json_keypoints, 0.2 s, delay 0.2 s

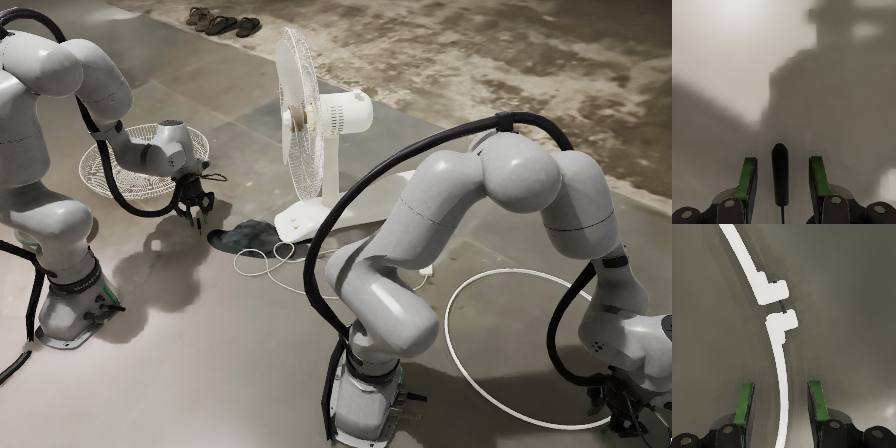R 66 -912 17, 0 0 -100, -82 -58 0, 39. L 373 281 15, -11 -9 -99, 59 -81 1, 39. Camera -518 -479 1008, 70 22 -68, 31 -95 0
{"right": {"points": [66.6, -911.9, 136.9, 90.3, -895.0, 16.7, 41.8, -929.1, 17.0]}, "left": {"points": [386.2, 291.6, 133.8, 390.6, 257.5, 15.1, 355.7, 304.9, 14.8]}}

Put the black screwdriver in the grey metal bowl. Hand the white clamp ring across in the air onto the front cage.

{"right": {"points": [65.3, -912.4, 137.4, 72.9, -907.1, 17.3, 56.5, -918.6, 17.5]}, "left": {"points": [385.1, 291.4, 134.5, 377.1, 273.9, 15.7, 365.3, 290.0, 15.8]}}
